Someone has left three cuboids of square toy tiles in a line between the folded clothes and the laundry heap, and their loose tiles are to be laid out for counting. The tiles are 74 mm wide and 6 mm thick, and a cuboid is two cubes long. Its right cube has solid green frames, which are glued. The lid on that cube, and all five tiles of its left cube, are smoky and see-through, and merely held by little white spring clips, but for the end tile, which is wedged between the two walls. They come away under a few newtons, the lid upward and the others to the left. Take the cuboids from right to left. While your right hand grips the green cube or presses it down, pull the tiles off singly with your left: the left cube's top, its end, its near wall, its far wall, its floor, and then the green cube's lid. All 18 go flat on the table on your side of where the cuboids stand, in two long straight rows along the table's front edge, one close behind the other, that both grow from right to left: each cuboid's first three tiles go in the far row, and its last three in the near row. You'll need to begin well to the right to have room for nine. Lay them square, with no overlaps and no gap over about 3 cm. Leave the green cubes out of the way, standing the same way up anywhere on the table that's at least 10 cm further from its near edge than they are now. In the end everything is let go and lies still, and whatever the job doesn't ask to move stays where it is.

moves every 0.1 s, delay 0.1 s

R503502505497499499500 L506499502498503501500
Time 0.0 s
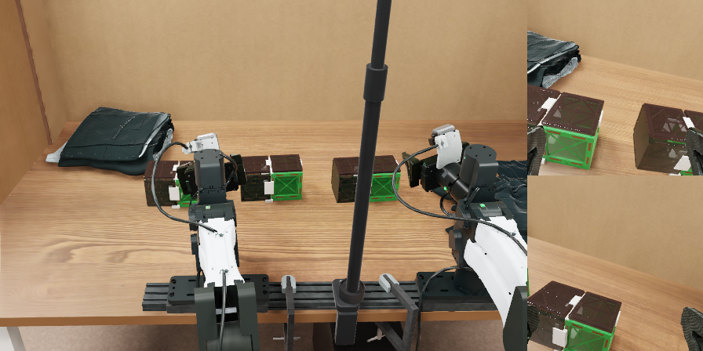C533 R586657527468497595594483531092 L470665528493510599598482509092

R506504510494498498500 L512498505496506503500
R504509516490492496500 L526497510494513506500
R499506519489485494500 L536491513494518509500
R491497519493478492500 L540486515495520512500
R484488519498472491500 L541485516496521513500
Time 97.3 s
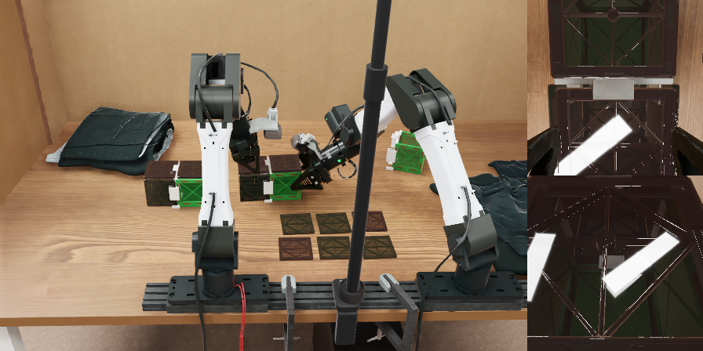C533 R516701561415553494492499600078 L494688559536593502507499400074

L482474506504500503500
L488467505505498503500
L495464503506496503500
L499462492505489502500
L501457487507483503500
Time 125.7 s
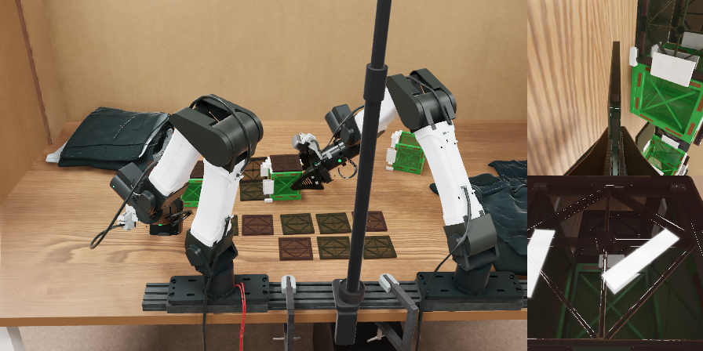C533 R516701561415553494492500600078 L449699524513561578501421562006

L507507496499501496494
L506507495499500496494
L505506496499500497494
L503503498
L502502499
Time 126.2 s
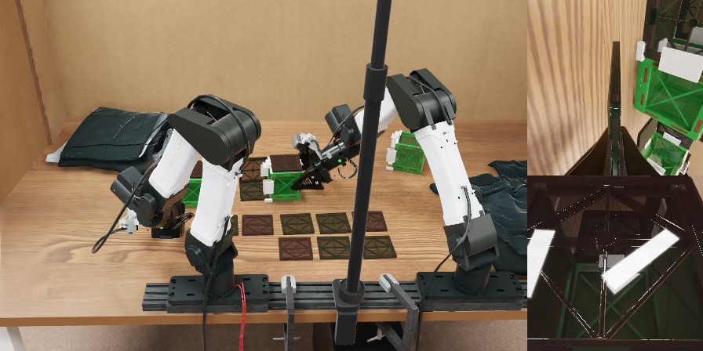C533 R516701561415553494492500600078 L450700523515561578500421562006

hold
hold
hold
hold
L500501499499500500529
L500501499499500500529
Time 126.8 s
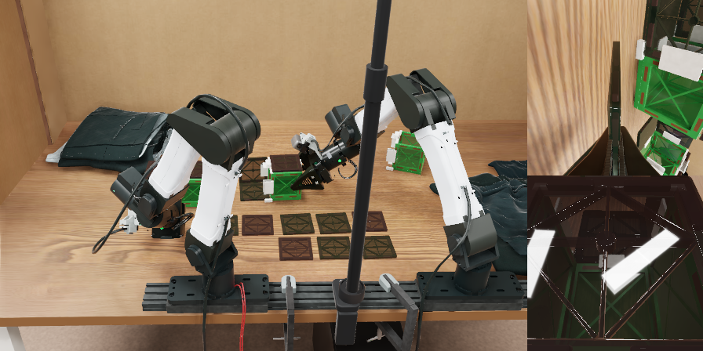C533 R516701561415553494492500600078 L451700523516561578499421561010

L501512493498499498519
L502522488498498497500
L498516483500498500500
L492503482502499504500
L487482491505502511500
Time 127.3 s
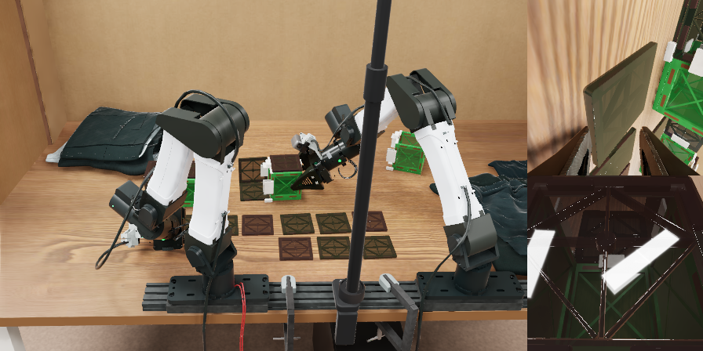C533 R516701561415553494492500600078 L451706520516562577494422563033

L483465502507505518500
L496450521507511518500
L509441534506516515500
L520452536496512506500
L521467531487502498500
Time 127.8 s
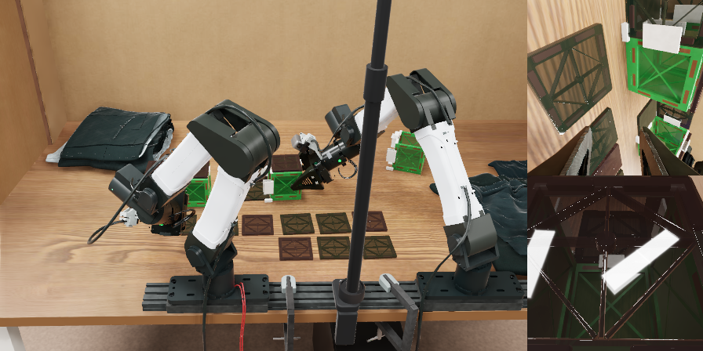C533 R516701561415553494492500600078 L454693522519560578511420559033

L518477530482494494500
L515480531480489494500
L508482528484488496500
L508484530484488497500
L511484532484489498500
